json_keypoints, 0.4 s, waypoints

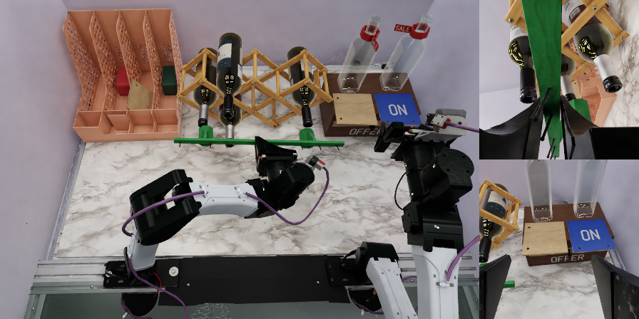R 252 -330 340, 100 -10 0, -10 -100 0, 83. L 311 -21 182, 99 6 -14, -14 6 -99, 16. Camera -170 42 941, 49 -1 -87, -1 -100 0
{"right": {"points": [132.2, -318.0, 340.4, 256.7, -278.8, 340.1, 246.5, -381.0, 340.2]}, "left": {"points": [192.1, -28.0, 198.4, 308.1, -19.9, 163.7, 313.3, -22.2, 199.3]}}

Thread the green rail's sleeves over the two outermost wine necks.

{"right": {"points": [132.6, -318.4, 340.3, 257.0, -278.4, 340.4, 247.0, -381.5, 340.4]}, "left": {"points": [158.3, -23.1, 198.5, 275.3, -13.6, 171.7, 278.3, -15.9, 191.3]}}
